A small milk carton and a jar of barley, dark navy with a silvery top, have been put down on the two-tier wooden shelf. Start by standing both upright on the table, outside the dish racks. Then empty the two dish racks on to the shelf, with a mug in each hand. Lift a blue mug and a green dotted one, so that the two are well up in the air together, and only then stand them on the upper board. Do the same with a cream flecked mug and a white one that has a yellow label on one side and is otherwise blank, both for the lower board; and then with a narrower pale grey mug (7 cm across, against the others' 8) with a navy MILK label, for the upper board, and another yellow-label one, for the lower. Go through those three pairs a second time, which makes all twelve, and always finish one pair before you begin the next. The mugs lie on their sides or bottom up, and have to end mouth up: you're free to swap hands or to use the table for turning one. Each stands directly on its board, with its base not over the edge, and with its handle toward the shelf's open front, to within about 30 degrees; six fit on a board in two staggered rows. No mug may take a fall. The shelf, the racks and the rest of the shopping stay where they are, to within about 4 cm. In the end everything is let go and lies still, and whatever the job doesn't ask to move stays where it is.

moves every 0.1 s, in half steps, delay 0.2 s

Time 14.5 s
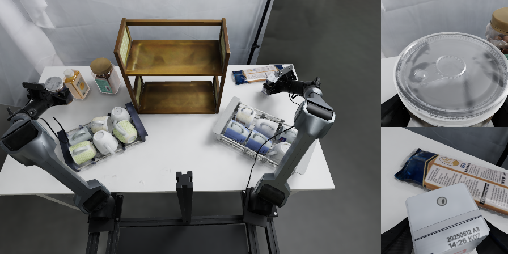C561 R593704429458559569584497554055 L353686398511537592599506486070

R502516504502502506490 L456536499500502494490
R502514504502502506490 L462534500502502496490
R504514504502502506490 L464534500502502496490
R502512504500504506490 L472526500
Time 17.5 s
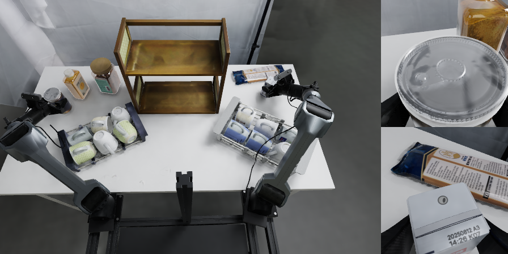C561 R593708430457557569584498554067 L341704399517537591598500481082

L502504498
L502504498
L502504498
R507494486498498498500 L499500480
R516486475 L496498464496502500500
R525472455496498496500 L494488440496496498500
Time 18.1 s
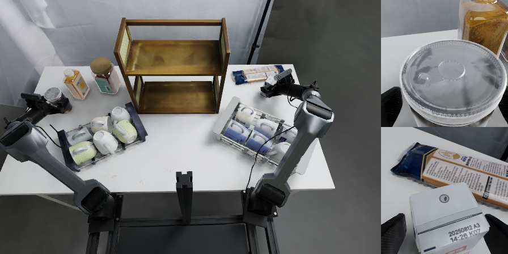C561 R593708430457557569584498554078 L341703399517536592598500482095

R530458442496498496500 L493484423494492494500
R525460447496498496500 L496486432494492494500
R514462439494496492500 L502486438494486492500
R504462430491494489500 L510488440495480488500
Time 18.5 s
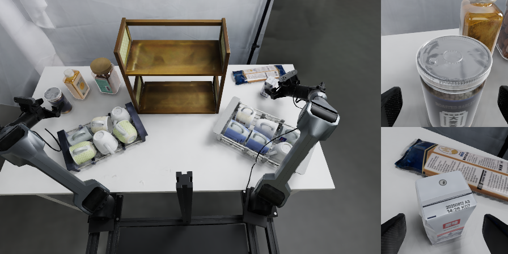C561 R598704423458559569584497554078 L339700390515537592599500484095

R499462422489492487500 L514488441495474484500
R489462417489492485500 L511490451493470484500
R483466415489492483500 L508494458493466482500
R479470415487490481500 L510498463493466482500
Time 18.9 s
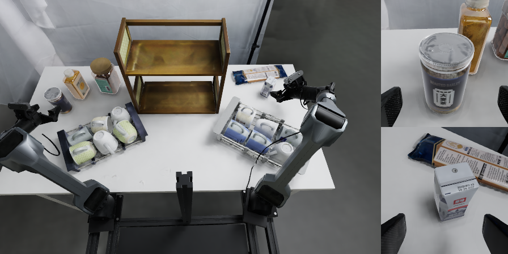C561 R599697413459564565582494557078 L341695380508538592600495493095

R473474416487490481486 L512500467493466482481
R471478414487490481486 L514502471493466482481
R467480416487488483492 L514502473493466482489
R465482416487488481484 L520504475493466482478
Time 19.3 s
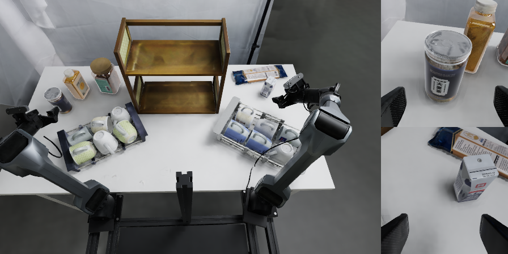C561 R596691400463572559578490561069 L343693375496540592599487510082

R461484416485488481485 L521506477493466482479
R457486417485486481492 L523506477495468482489
R455488417485486481484 L523506477495468482479
R453490417485486481485 L523506475495468482480
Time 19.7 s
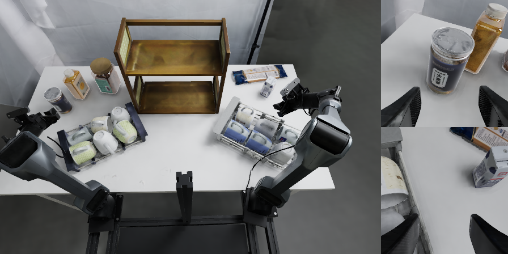C561 R591688386468579553573486566051 L346691371484542589594480527056

R455492417487486481492 L523508475493468482490
R455496417485486481500 L526510473493468480500
R455500417485486481500 L528510474493466480500
R455504417485486481500 L528510474493466480500
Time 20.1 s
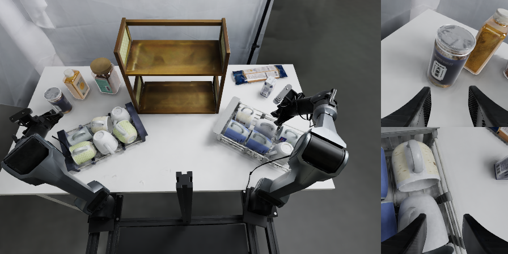C561 R584685373473585545566483573036 L350689368473545585587474542037

R455510417485484479500 L528510472493466480500
R453518417485484479500 L528512470495466478500
R456520423485484479500 L526512469495468480500
R464526436485486481500 L530512464493466476500
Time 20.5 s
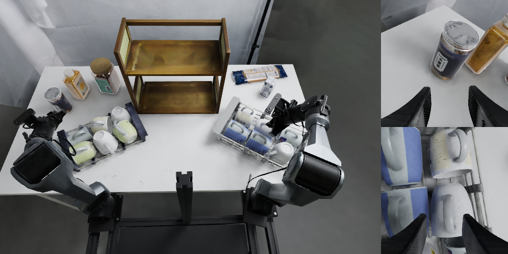C561 R577685361479591537558482579036 L354688364463549579576467556037

R471530446487488481500 L537510458494462474500
R482522465491492487500 L541508450494458470500
R493512482494496492500 L543508446492456467500
R498504494 L541508442492456465500
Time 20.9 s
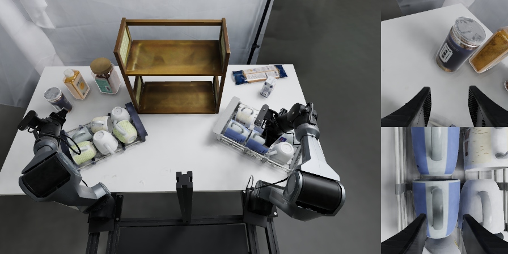C561 R571688350485595528549483585036 L359686360455554571561460569037

R500502496 L544508440492456463500
L542506438492458463500
L542500440492460463500
L542496440492462463500
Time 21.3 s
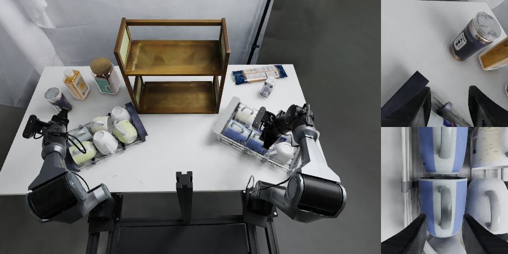C561 R570689349486596526549483586036 L366685352449563559536453581037

L542494440492464463500
L544498440492464461500
L545500443490464461500
L547506447490466461500
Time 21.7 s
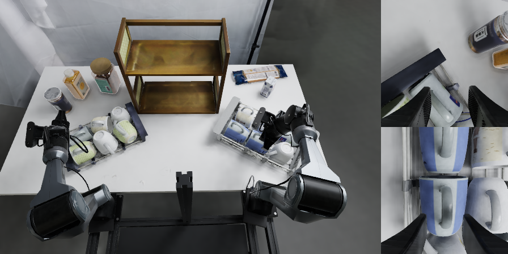C561 R570689349487596526548483586036 L372682343451573547510450586037

L547510449490466461500
L547518455490466461500
L544520461490468463500
L534518470492476471500
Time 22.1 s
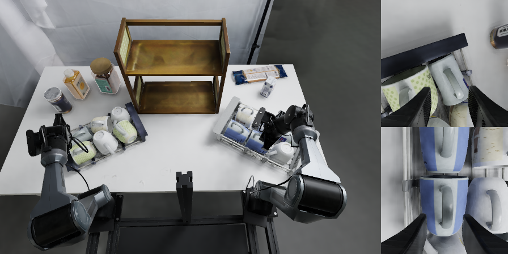C561 R570689349487596526548483586036 L379682336459583537483453587037

L527520476491482475500
L525520481491484479500
L521520483491484481500
L519520483491484481500
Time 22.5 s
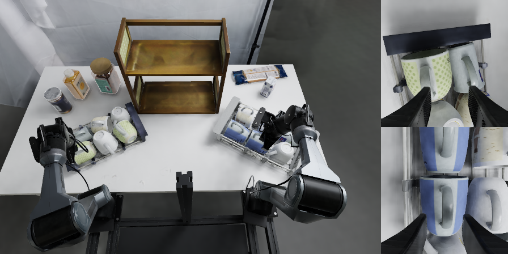C561 R570689349487596526548483586036 L385684332468590531466459585037

L515518485491488485500
L513520487491490485500
L511522487489488485500
L511524487489488485500
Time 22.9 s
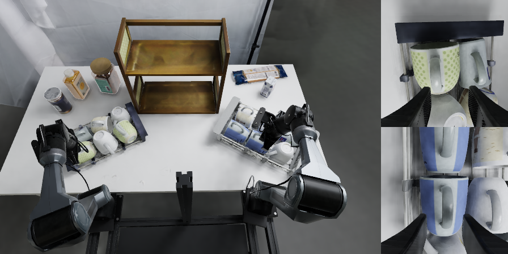C561 R570689349487596526548483586036 L387685331473592528458462582037

L511520489491490487500
L507516490490494491500
L505514490490496493500
L503512490490496495500
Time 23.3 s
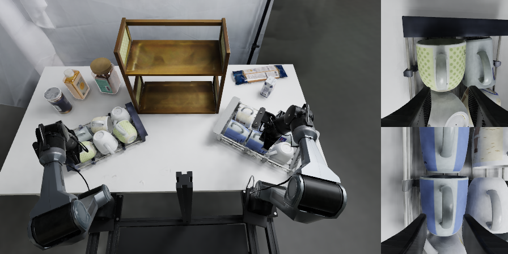C561 R570689349487596526548483586036 L388686330476593527452465581037

L503512490492498496500
L503510490492498496500
L502508492494498498500
L502506494
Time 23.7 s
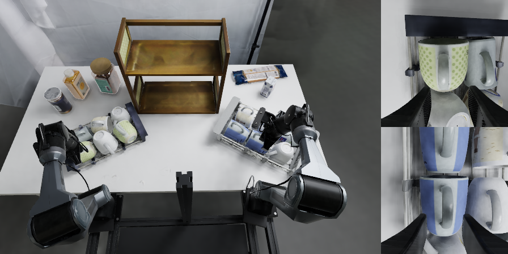C561 R570689349487596526548483586036 L389687330477594525451466580037

L500504498
hold
hold
hold
